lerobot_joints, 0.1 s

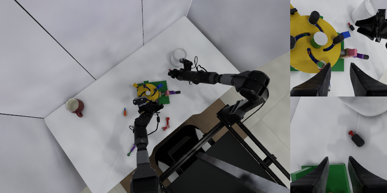R joints 17 105 -46 32 -1 32, 391 -200 74, 58 16 -80, -59 -61 -54, 31. L joints -31 101 -56 -74 26 52, 321 7 142, 27 -67 -69, -42 -73 55, 32. Camera 240 140 1022, 15 -12 -98, -63 -78 0
{"right_j1.pos": 17.1, "right_j2.pos": 104.7, "right_j3.pos": -46.1, "right_j4.pos": 32.2, "right_j5.pos": -1.2, "right_j6.pos": 31.9, "right_grip.pos": 32, "left_j1.pos": -31.5, "left_j2.pos": 101.5, "left_j3.pos": -55.9, "left_j4.pos": -73.8, "left_j5.pos": 26.1, "left_j6.pos": 51.9, "left_grip.pos": 32}

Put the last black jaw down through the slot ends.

{"right_j1.pos": 18.2, "right_j2.pos": 104.7, "right_j3.pos": -40.9, "right_j4.pos": 32.9, "right_j5.pos": -14.3, "right_j6.pos": 12.9, "right_grip.pos": 32, "left_j1.pos": -31.5, "left_j2.pos": 101.5, "left_j3.pos": -55.9, "left_j4.pos": -73.8, "left_j5.pos": 26.1, "left_j6.pos": 51.9, "left_grip.pos": 32}
